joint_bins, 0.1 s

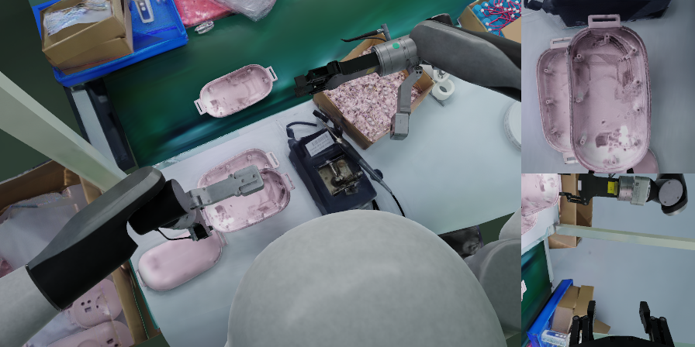R joints 93 67 -124 -83 -50 -47 -56, 417 -169 264, 12 99 -9, -8 10 99, 54. L joints -79 45 98 -118 -35 65 -40, 298 96 101, 0 -18 -98, -100 0 0, 37. Camera 123 47 1084, 21 -9 -97, -41 -91 0

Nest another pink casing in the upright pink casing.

128 128 128 128 128 128 128 201 128 128 128 129 128 127 128 0
